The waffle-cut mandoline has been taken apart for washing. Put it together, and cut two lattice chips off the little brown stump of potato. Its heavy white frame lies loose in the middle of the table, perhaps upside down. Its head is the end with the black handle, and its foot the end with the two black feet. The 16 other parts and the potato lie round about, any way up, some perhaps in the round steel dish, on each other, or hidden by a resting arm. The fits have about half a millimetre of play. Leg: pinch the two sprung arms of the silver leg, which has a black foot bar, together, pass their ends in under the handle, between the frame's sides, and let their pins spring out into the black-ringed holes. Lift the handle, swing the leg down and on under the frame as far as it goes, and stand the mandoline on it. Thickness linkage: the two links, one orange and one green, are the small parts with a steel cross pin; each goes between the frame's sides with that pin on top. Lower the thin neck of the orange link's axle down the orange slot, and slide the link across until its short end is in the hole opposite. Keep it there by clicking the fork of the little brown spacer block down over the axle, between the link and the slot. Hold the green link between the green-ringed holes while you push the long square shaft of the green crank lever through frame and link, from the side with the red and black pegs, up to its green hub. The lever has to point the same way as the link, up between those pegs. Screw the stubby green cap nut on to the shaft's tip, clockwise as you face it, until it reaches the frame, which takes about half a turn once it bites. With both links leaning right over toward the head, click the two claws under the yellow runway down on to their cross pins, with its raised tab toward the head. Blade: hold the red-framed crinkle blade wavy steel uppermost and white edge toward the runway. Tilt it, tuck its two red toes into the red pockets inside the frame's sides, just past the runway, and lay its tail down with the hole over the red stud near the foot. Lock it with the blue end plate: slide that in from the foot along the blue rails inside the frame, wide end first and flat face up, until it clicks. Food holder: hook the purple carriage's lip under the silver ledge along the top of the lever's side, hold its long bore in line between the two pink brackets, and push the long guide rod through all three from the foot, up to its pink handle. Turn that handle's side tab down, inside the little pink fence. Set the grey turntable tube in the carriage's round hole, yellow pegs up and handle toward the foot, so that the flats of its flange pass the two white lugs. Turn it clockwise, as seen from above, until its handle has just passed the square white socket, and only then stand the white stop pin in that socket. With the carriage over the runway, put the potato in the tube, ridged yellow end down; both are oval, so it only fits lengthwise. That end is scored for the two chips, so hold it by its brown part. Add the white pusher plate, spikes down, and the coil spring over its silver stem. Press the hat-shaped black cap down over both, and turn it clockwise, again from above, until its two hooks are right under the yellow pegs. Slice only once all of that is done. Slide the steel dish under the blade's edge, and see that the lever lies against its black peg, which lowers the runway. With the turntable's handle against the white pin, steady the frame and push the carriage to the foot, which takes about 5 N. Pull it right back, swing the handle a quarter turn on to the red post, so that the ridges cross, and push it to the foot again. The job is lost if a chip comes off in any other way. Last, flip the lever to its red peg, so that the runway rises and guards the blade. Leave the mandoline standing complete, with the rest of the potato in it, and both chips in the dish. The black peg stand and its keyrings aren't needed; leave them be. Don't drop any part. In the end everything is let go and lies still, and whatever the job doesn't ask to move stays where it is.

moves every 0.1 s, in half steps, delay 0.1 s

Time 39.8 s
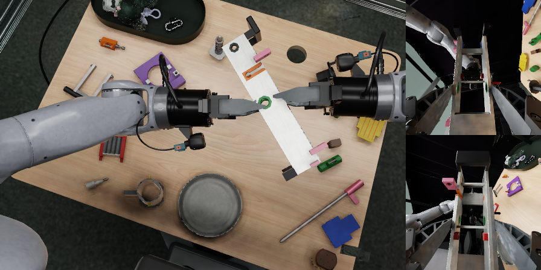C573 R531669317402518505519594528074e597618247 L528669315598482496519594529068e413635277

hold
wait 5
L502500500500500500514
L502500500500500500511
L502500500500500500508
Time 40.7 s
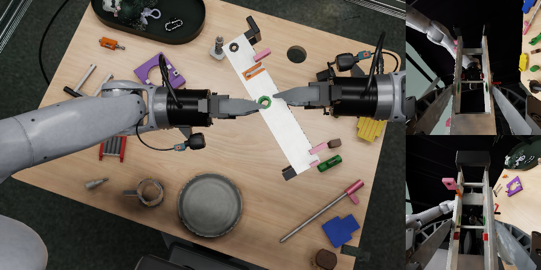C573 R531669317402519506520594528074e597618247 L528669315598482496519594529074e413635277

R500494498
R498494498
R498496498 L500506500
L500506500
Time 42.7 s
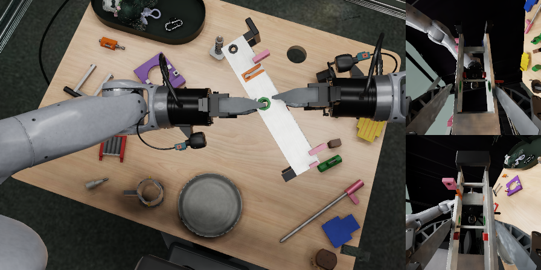C573 R531669317402519505520594528074e597618246 L528668315598481496520594529078e413635277

L494510499
L498510498
L499508496
L499508496
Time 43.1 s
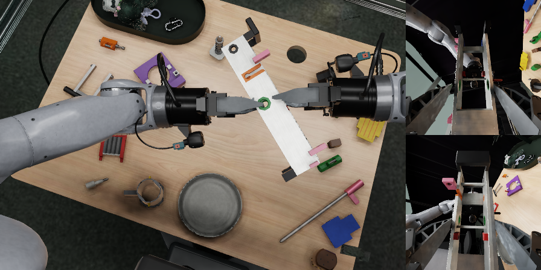C573 R531669317402519505520594528074e597618246 L527668315598481496520594530078e413635277

L499508496
L499508496
L499508496
L499508496
L500506498
L500504498
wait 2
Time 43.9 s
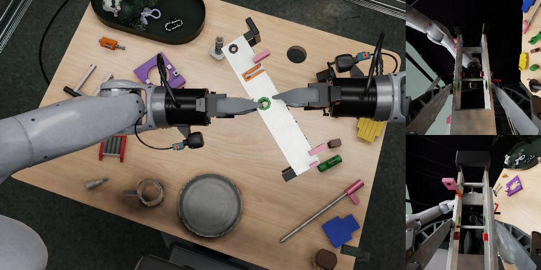C573 R531669317402519505520594528074e598617246 L527669315598481496519594529078e413635277

R501482496503502493490 L481504498
R500464492503504487490 L463508500
R501478487507504478490 L451512503
R503504485510506469490 L451516503
R502522481509506465490 L449516503
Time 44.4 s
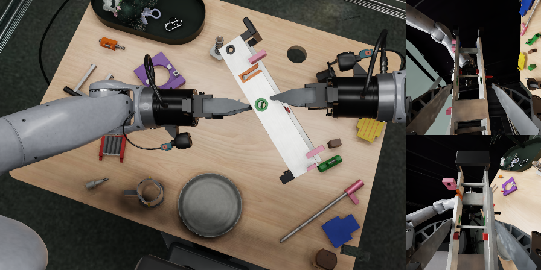C573 R530667315405531509532590530074e603614240 L520670315598480496520593529078e410634276

R501528479509506465490 L451512503
R502532481511506467490 L453534502502502508493
R500534482511506467490e517478476 L455554500501504512493
R500540482507506468490e514480480 L466566504500504520500
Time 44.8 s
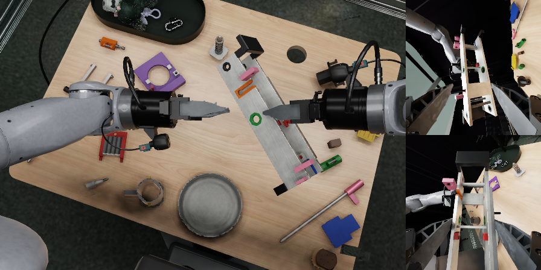C573 R531673312417553516555577533074e608610233 L510675315598484494517594529074e408632276

R500540480507504468490 L479572507502506528500
R499526488507504478490 L487550507503506522500
R498530484507504478490 L486544509503506524500
R500546482507506468490 L484556510504506534500
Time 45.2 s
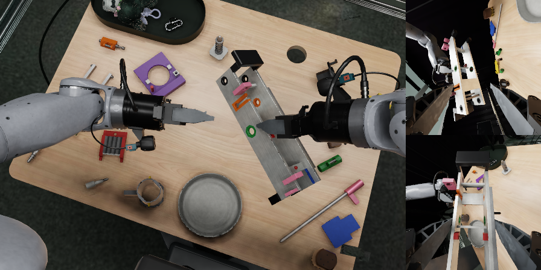C573 R530680309429567522570562535074e609608230 L506688315599500490503595530072e408631277

R501554475507506466490 L475554516506506538500
R495552477509504467490 L473548516506508536500
R497554478509506465490 L467544520506506536500
R497556476508506463490 L466540520508506535500
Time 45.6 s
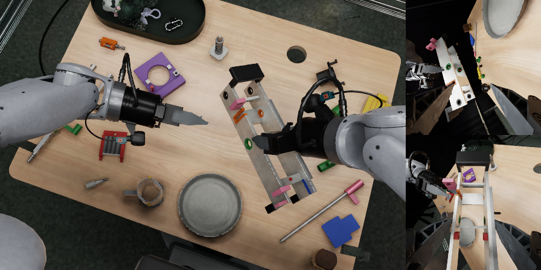C573 R531690306449581529585541533074e609610229 L501700318595527485479592533072e407627280

R492556475509504465490 L462536521508506535500
R491558477509504465490 L460532523508504535500
R493564479509504465490 L456528524508504537500
R491568477509504465490 L452526525508504537500
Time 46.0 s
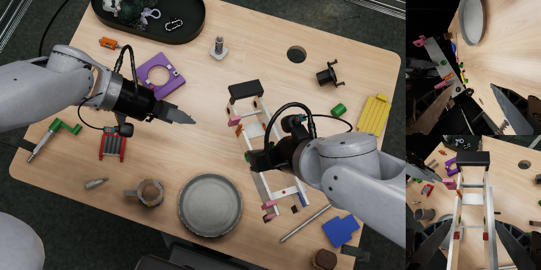C573 R532701302473589536594517530074e606615232 L492708321583553484456581539072e405623282

R492574481506502474490 L454520525509504531500
R493576485505500485490e466550505 L458516522508502527500
R502564491503502487490e473542498 L465512518505502523500
R505534495502502491490 L458512522506502527500
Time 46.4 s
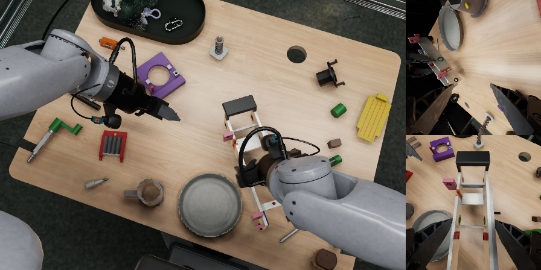C573 R530715298487591539596502529074e600624235 L483713325569571485440567544072e403619283

R501508506505500495490 L445516529509502533500
R504498509505500497490 L438512532510502535500
R508500506 L435510531508502535500
R508500506 L460504521506502519500
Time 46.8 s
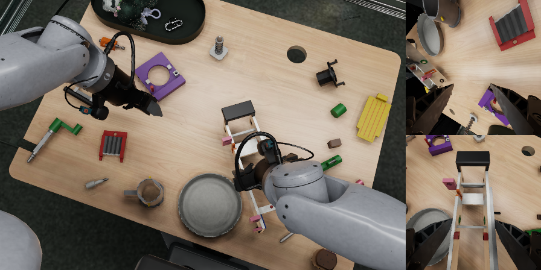C573 R529718298488591539596501529074e598626235 L471717331549586488427549548072e403617284

R510500506505500495490 L460504521506502517500
R510498506505500495490 L442508525506500527500
R509498504 L450504525507500523500
R507500505 L454500525506500519500e501480512
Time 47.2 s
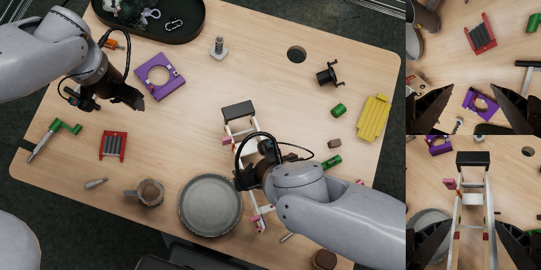C573 R530718298488591539596501529074e598626235 L461719335534594491420534550072e402615285

R507500505 L439502528506500525500e502478516
R507500505 L439500530508500525500
R507500505 L441502530507500521500
R507500505 L438504526505500521500
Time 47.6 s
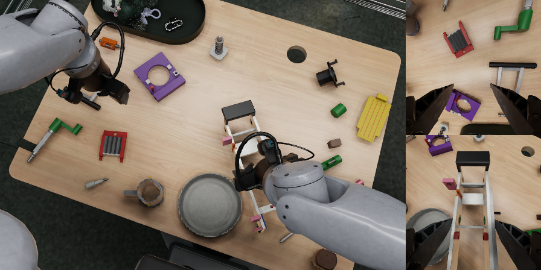C573 R530718298488591539596501529074e598626235 L450719340519598495416518552072e403613287

R507500505 L440502526505500521500
R504500501 L461502519503500514500
L469508515504500507500e507486515
L472512512503500505500e508486517
